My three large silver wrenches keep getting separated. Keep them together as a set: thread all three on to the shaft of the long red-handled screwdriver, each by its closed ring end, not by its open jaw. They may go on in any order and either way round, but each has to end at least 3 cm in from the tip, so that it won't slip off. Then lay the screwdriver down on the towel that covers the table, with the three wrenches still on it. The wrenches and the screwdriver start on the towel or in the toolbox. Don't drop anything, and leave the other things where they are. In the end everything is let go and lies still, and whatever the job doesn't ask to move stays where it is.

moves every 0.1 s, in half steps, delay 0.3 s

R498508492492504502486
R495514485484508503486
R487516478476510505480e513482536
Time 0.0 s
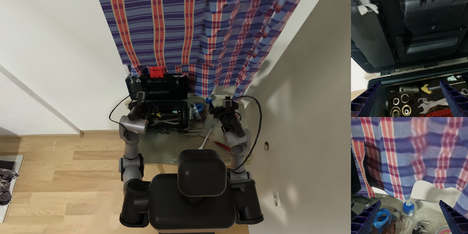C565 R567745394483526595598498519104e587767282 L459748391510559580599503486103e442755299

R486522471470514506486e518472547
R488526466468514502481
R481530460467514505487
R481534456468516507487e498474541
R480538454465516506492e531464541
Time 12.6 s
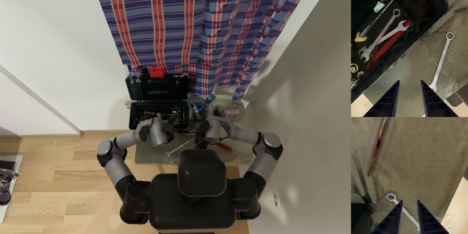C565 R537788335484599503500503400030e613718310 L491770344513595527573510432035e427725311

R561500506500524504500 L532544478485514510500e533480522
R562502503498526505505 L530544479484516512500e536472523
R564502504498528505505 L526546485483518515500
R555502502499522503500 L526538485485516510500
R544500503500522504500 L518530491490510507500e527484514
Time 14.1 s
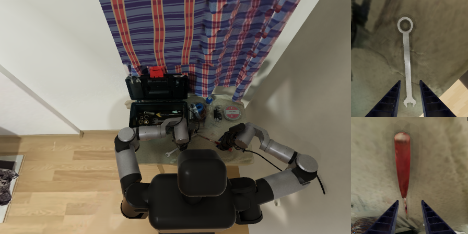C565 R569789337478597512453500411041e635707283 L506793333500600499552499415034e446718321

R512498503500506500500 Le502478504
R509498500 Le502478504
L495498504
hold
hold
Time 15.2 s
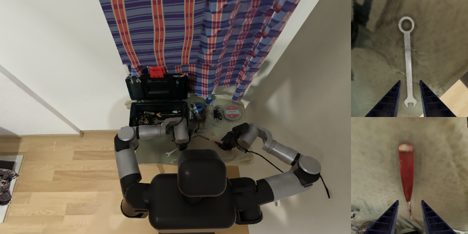C565 R572789338478597513450500413041e636705281 L506792333500600500552500415034e446716321

L500502500
L499506503501498502500
L497510504
L497512504500498500500
L498508501
L498510501
L498510501
L499512498e503496501
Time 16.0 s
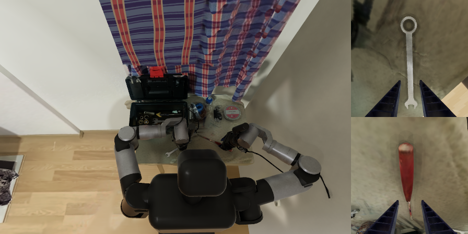C565 R572789338478597513450500413041e636705281 L505794333500600500553500415034e446716321

L500512500e503496501
L499510503
L499510503
L500510500
L501510497
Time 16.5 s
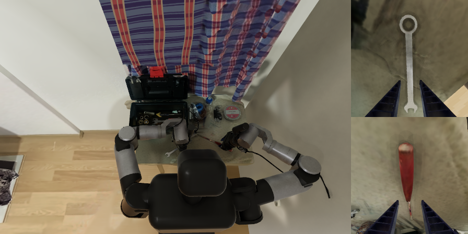C565 R572789338478597513450500413041e636705281 L505796333500600500554500416034e446716321

L502510499
L500510500
L500500500
hold
hold
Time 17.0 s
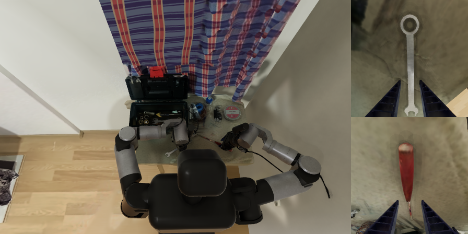C565 R572789338478597513450500413041e636705281 L505798334500600500554500416034e446717321

hold
L500500500500500500481
L500500500500500500481
L500500500500500500475
L500500500500500500484
L500500500500500500491
L500500500500500500491
L500500500500500500491
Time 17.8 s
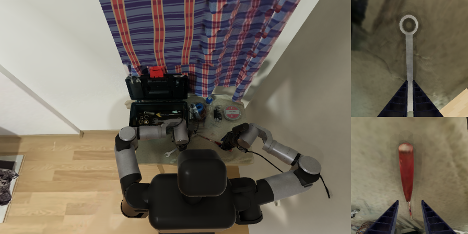C565 R572789338478597513450500413041e636705282 L505798334500600500554500416010e446717321

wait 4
R497510508 L500490500
R494518514 L500482500
R496520511 L504474498501498493491
R500518504 L507470496499498485491
R501520502 L511468495496496473491
R500524500 L512468492496494464491
R500520500 L512466492495492462491
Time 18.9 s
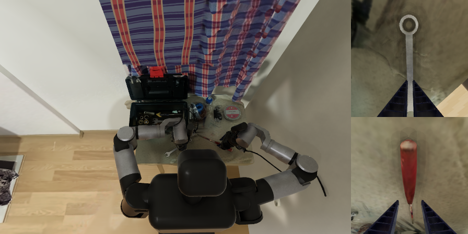C565 R571792339478597513450500413041e636708283 L506793333505600499554497416010e441716320

R500514500 L516466488495494462491
R500508500 L517466489497494462491
R500506500 L515468486495494462491
R500504500500500500460 L518468487495492462491
R500502500500500500460 L518470487495492462491
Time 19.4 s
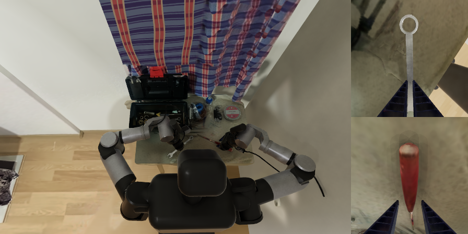C565 R571796339477597513450500413041e635710283 L510785331538592497554475420010e425717312

R501502502502500499473 L518472487495494462491e456532450
R503502501502500499483 L516474488495494462491e461536448
R501502497500500500483 L518474487495492462491
R501502497500500500483 L516478488495492462491
R501492497 L518478487495492462491
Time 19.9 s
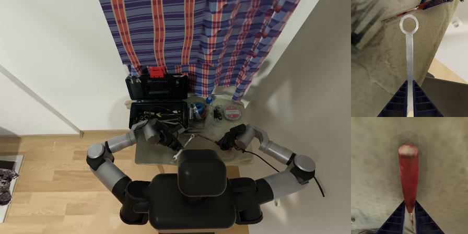C565 R571796340478596514450501413018e635710283 L515777327568573496545454424010e412723300

R501484497 L515480490493492463491
R498466505501492502490 L515482490495492462491
R492450511502484504490 L514484493495490462491
R494440519505474506490 L512486492493492463491
R492434520504466509490 L511486495492492461491
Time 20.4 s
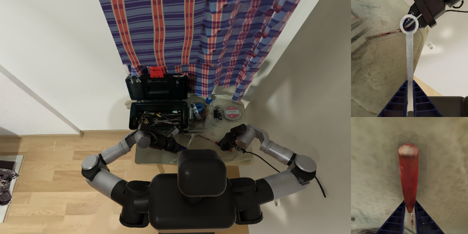C565 R571794338476596511452499412018e635709283 L519771324589546498530438428010e407733287

R493430521504468509490 L509490496495494471491e519560453
R491432522506470508490 L507494496496496482491
R494456516504482505490 L504492500499496489491
R494464514503486505490
R492464511503480505490
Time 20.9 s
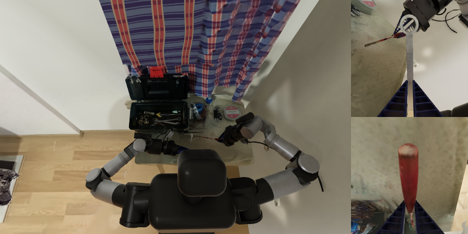C565 R568778341467594505480498402018e635705285 L522768322598519501515428432010e408745276

R494462514504482505490 L502496499
R495470512503486505490 L502496499
R496476511502492504490e495510509
R497480508502494504490
R497484508504494503490
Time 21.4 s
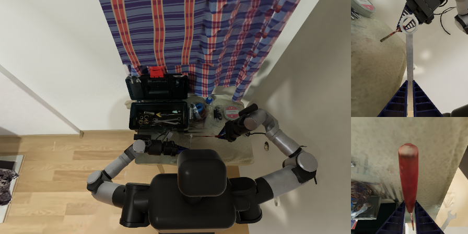C565 R567770343462593501495499400018e633705288 L522768322598518502515428432010e409747274

R498486505
R496484506501496502490
R496484506501494502490
R496486506
R498490505
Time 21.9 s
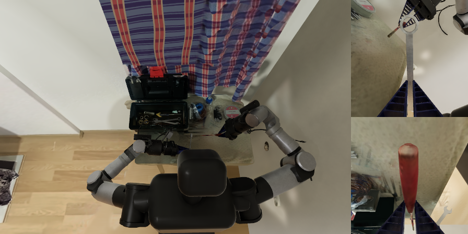C565 R566766343461592499500499400018e632706290 L522767322598517503515428432010e409747274

R498494505
R497496504
R499496503
R499496503
R499496503
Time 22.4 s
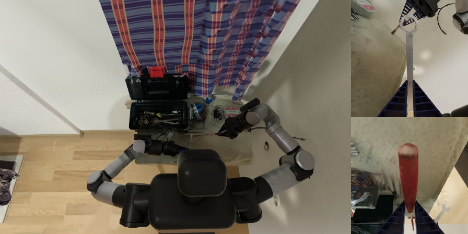C565 R566765344460592499502500400018e632706291 L522767322598517503515428432010e409747274

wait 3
L502508504497500499491
L504516505496498497491
L507526505496494495491
L510532506495492494491
L512530505495494494491
L512524505496496495491
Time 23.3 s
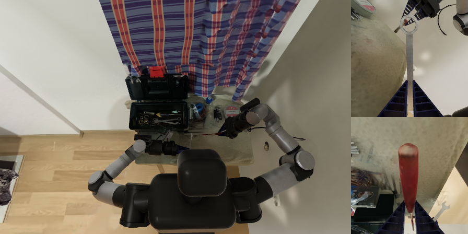C565 R566764344460592499502500400018e632706291 L523770323599515504514427433010e411750273

L513514505
L514508502
L519504502
L521504501
L532504502
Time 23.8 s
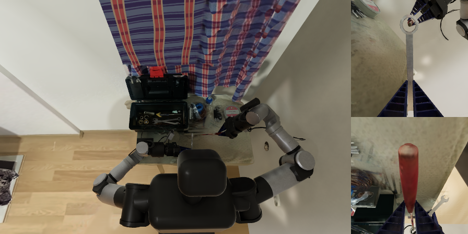C565 R566764344460592499502500400018e632706291 L527774324599512507514424436010e415755272

L544504503
L550504502
L548504503
L541504502
L533506504503502501491e525514510
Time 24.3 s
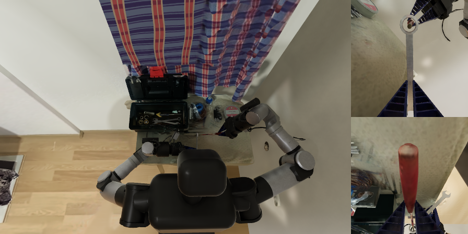C565 R566764344460592499502500400018e632706291 L536775325599512508514424436010e420757275

L524508504505502502491e523514506
L521504506
L516504506504500500491
L514504502
L510506502
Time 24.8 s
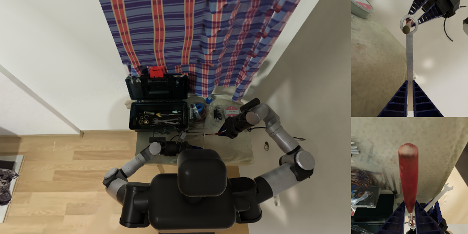C565 R566764344460592499502500400018e632706291 L544776326599512507514426434010e425760279

L508506503505502502491
L510506506508502503491
L512508505508502503491
L508506503505500502491
L503504501
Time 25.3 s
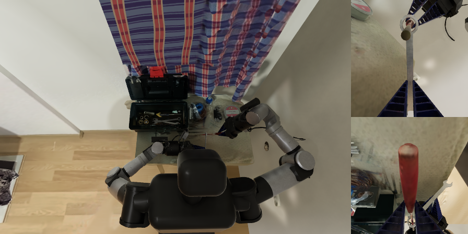C565 R566764344460592499502500400018e632706291 L547777327599512507513429431010e428761280

hold
hold
hold
L499502498500502500518
L500500500500500500518
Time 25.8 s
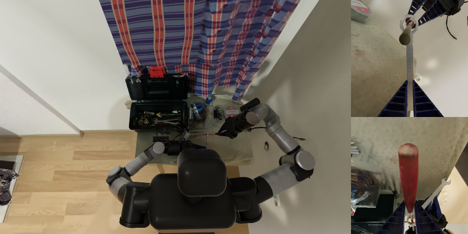C565 R566764344460592499502500400018e632706291 L548777328599512508514431429010e429761281

L501500502500500500513
hold
hold
hold
hold
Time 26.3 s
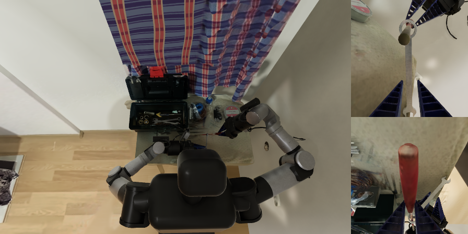C565 R566764344460592499502500400018e632706291 L548778328599512507514431429027e429761281

L493498499
L486498498
L472500498
L465500497
L457490508504502507500
L453480514507504514500
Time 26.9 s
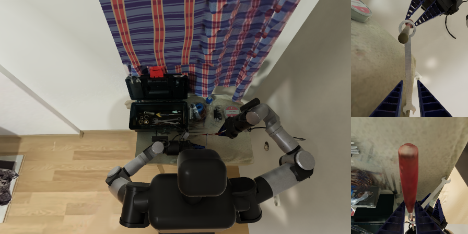C565 R566764344460592499502500400018e632706291 L545777327599512507513431429027e426759281

L450464529514508524500
L446458535517512530500
L448456543518510527500e473436549
L452464543516508523500
L453466545513508522500
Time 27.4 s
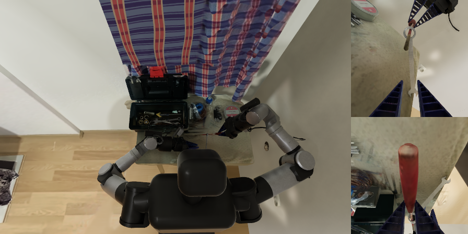C565 R566764344460592499502500400018e632706291 L533771332596527503520438424027e418750286

L470478530506504513500
L475480535508502512500
L463482543510506520500
L457472557512506521500
L474480537508504512500
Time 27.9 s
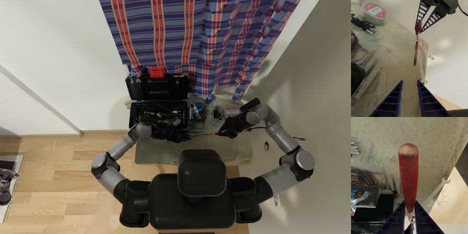C565 R566764344460592499502500400018e632706291 L523765341590543500524450417027e415737296

L474486542507504514495
L465490552511506522495
L466484559512506521500
L467496556511506523500
L464506562513508527500
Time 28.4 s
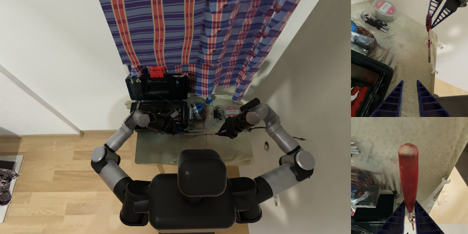C565 R566764344460592499502500400018e632706291 L514760353582558500526462411023e418728304

L474506551510506520500e535482530
L474518548511506522500e537488526
L472532552513508527500
L480522541510506520500
L481534534510506520500
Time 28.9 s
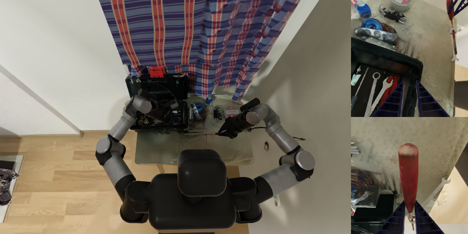C565 R566764344460592499502500400018e632706291 L505762368566575502526479406022e427720313

L476550538512508525500
L484540526508506521500
L487536520509504518500
L487540520510506520500
L490538516508508516500
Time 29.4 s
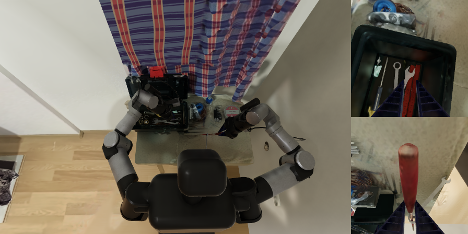C565 R566764344460592499502500400018e632706291 L501771376552585505523492403022e434718317

L491526513506504513500
L492522511504502509500
L497520508504502507500
L496518506503502505500
L496514506502502504500
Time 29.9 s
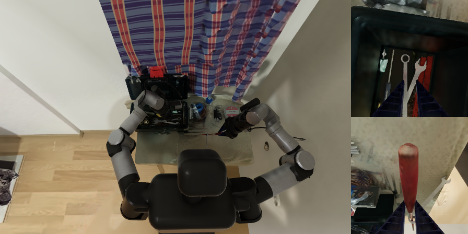C565 R566764344460592499502500400018e632706291 L498779380541591509518501402022e438718319

L496512506502500504500
L496512506503500505500
L498512505
L497512504504500503500
L496508502
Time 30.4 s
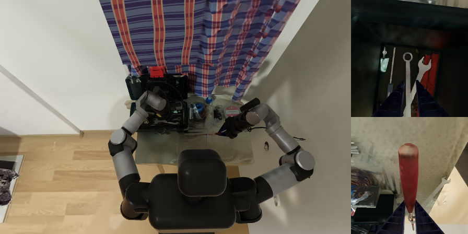C565 R566764344460592499502500400018e632706291 L497783381537592510517504402022e440718319

L497504499
L496502502
L496502502
L496502502
L496502502
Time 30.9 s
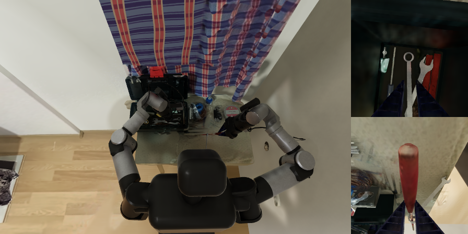C565 R566764344460592499502500400018e632706291 L497784382536593511517505402022e440719319

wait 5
L494500501
L490502503502500504500
L492502502
L496502500502500504500
L491502504503500505500
L495502503
L500504500
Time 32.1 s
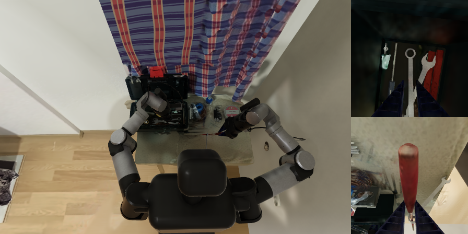C565 R566764344460592499502500400017e632706291 L495785382533593512517507402022e439719319

L502508499
L502508499
L502510499
L502512499
L504512498
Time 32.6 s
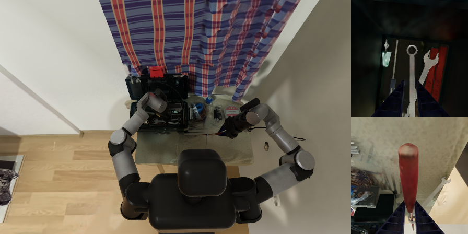C565 R566764344460592499502500400017e632706291 L494786382532594513517508402022e439719319

L504510498
L504512498
L502512499
L504512498
L504512498
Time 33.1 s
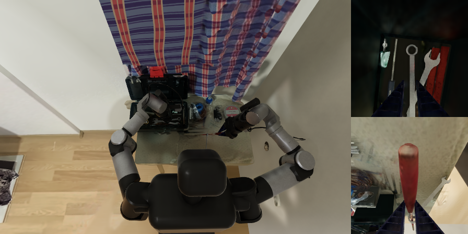C565 R566764344460592499502500400017e632706291 L494789383532594513517508402022e439720319

L504510498
L504510498
L504512498
L504512498
L502510499
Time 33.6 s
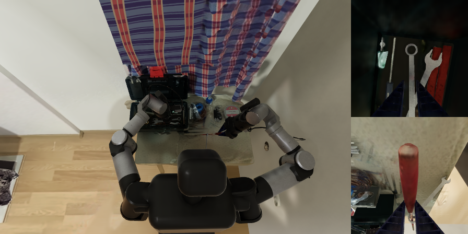C565 R566764344460592499502500400017e632706291 L494792383532594513517508402022e440722318

L502512499
L504510498
L504508498
L504508498
L504510498
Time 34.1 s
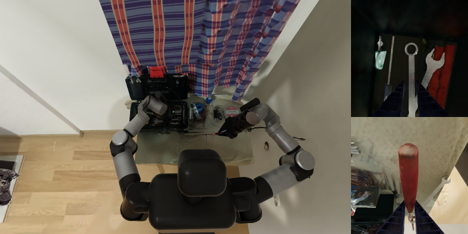C565 R566764344460592499502500400017e632706291 L494795383532594513517508402022e440723318

L504510498
L503510496
L500500500
hold
hold
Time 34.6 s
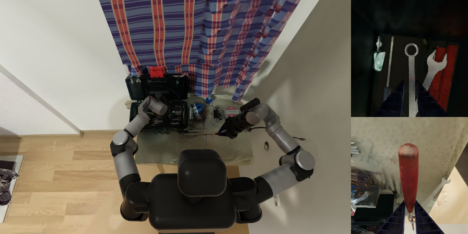C565 R566764344460592499502500400017e632706291 L494796383532594514517508402022e441723318

hold
L502500499500500500493
L502500499500500500493
L502500499500500500481
L502500499500500500484
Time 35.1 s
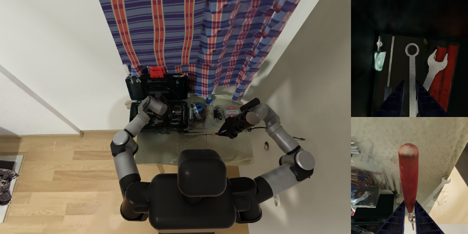C565 R566764344460592499502500400017e632706291 L494796383532594513517508402019e441723318

L502500499500500500491
L502500499500500500491
L502500499500500500491
L500492500
L500484500
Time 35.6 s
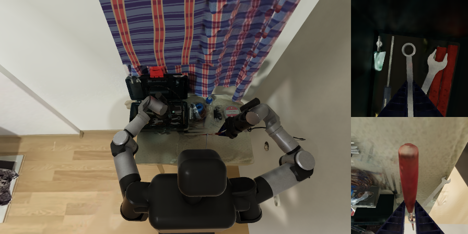C565 R566764344460592499502500400017e632706291 L494796383532594513517508402010e441723318

L501468502
L500456504
L500444504
L500436504
L501456506
L500484504
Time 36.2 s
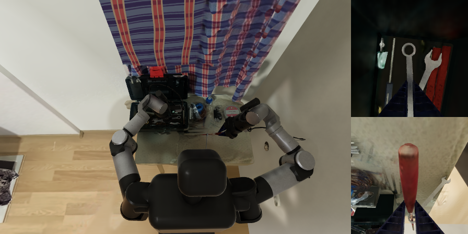C565 R566764344460592499502500400017e632706291 L494789382531594512517507402010e440721319

L498498501
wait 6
L499480498
L497462495
L501442493
L502434490
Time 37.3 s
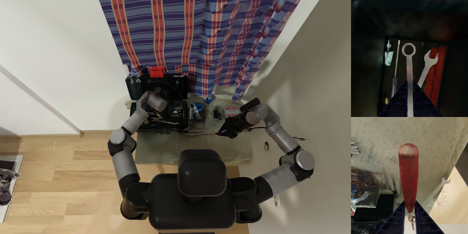C565 R566764344460592499502500400017e632706291 L494783382532594513517507402010e439716319

L505424487501498493491
L507420483498496487491
L512422479496492478491
L519422475493488468491
L517436472492486466491
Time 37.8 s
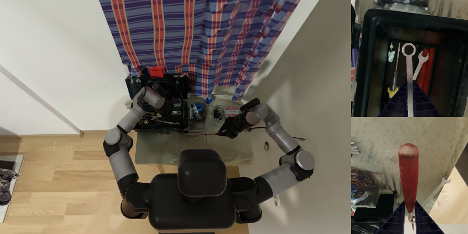C565 R566764344460592499502500400017e632706291 L494766379536593512520505402010e434712318

L522446467492486466491e462524476
L525462459490486467491e459534471
L526472454490486467491
L527484451492486466491
L530492448492488466491
